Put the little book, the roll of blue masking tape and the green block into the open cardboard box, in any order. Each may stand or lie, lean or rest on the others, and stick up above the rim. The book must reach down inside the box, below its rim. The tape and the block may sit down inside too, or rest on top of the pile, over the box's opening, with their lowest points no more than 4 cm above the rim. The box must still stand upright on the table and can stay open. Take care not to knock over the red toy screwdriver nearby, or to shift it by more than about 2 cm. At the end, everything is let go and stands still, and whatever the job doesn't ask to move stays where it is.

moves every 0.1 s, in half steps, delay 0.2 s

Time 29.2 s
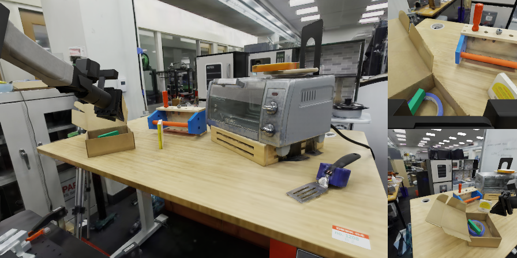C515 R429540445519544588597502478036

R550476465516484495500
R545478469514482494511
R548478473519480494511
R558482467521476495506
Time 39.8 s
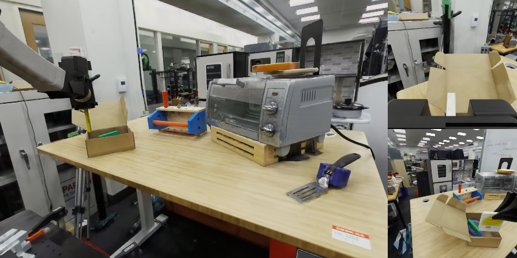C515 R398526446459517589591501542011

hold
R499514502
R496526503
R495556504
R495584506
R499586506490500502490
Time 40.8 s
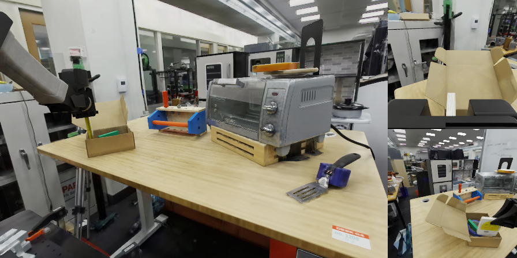C515 R397534447458513590591498542011

R502584501488500501490
R501568503491500500490
R501552503491500500527
R501546503491500500527
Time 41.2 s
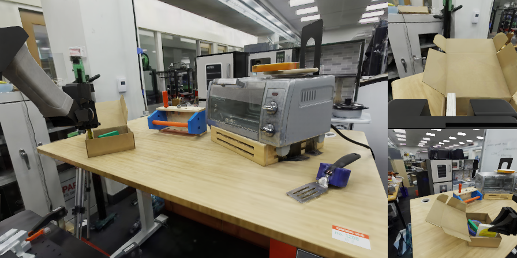C515 R397544447458514590591500542011

R502542501491500500523
R502544501491500500500
R502544501491500500500
R502544501491500500500
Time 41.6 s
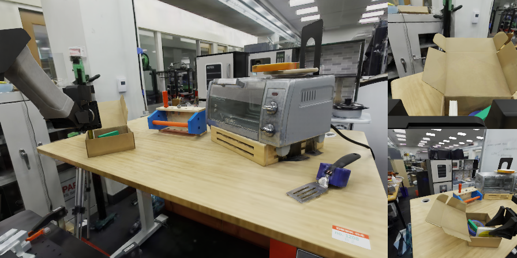C515 R397545447458514590591499542038

R500540500491500500500
R501526498493500501500
R503492495
R505466491500500500500
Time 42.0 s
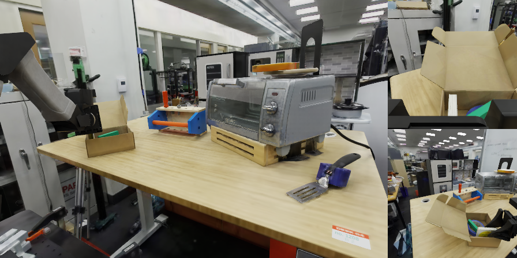C515 R397549447458517589591501542038

R514426473503500499512
R525380457509500500512
R535350437516500499530
R545346426519500499522
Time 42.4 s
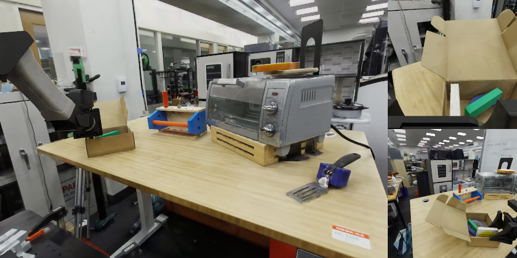C515 R397551444458524588591505542047

R540386431514498498512
R528422442510496498500
R512456464506494497500
R505474478506494497500
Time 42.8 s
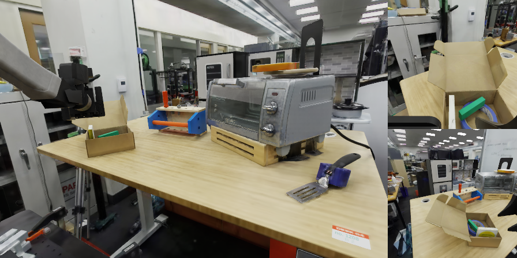C515 R404532434461519590592503540074

R503476486506496497500
R504474488506496497500
R506470489508496497500
R505470491508496497500
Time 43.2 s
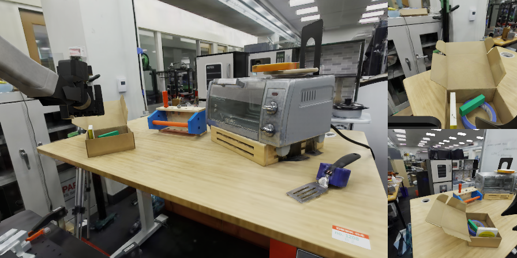C515 R404531432460520589591504541074

R504472493508498497500
R501482494
R501492498
hold
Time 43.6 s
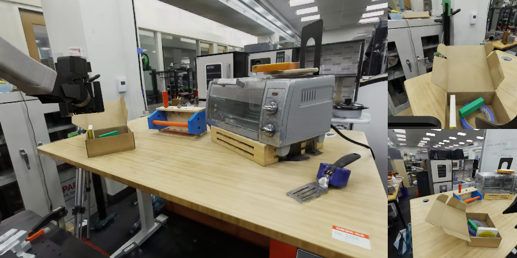C515 R405528431459517589591502542074

hold
hold
hold
hold
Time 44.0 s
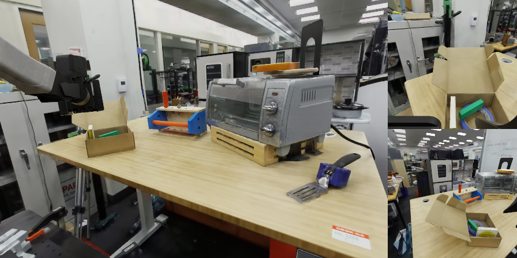C515 R405527430458517589591501542074

hold
hold
hold
hold
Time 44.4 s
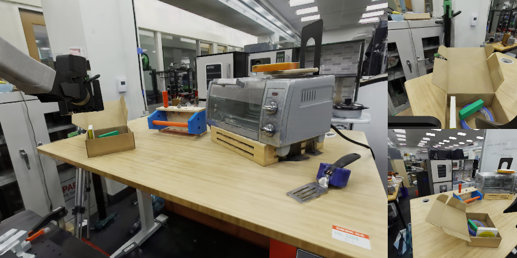C515 R405527430458517589591501542074

hold
hold
hold
hold
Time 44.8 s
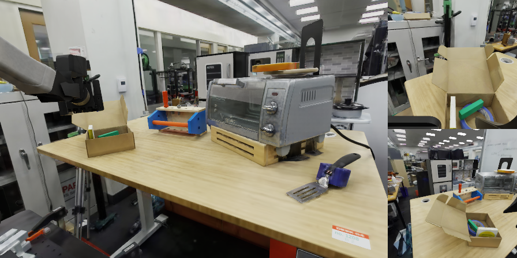C515 R405527430458517589591501542074

done
